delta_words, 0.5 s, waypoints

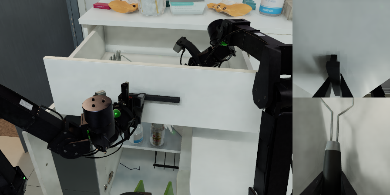R 106 423 730, -69 69 22, 39 10 91, 28. L -11 398 582, 48 1 88, 2 -100 0, 13. Camera 609, 0 56 83, 100 0 0

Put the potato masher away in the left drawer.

R left 2 down 22 near 2 tipaway 1 ccw 1 close 28 L up 2 away 1 tipnear 1 tipright 1 close 13
